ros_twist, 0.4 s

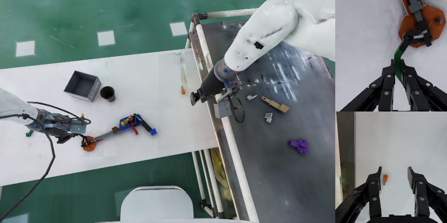R 391 -163 182, 2 10 -99, -31 95 9, 41. L 286 384 42, 1 1 -100, -100 2 -1, 10. Camera 138 0 809, 32 -6 -95, -2 -100 5

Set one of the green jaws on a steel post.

right_twist: {linear: {x: 0.000, y: 0.000, z: 0.000}, angular: {x: 0.00, y: 0.00, z: 0.00}}
right_gripper: {position: 0.042}
left_twist: {linear: {x: 0.001, y: 0.002, z: -0.020}, angular: {x: 0.00, y: 0.00, z: 0.00}}
left_gripper: {position: 0.000}
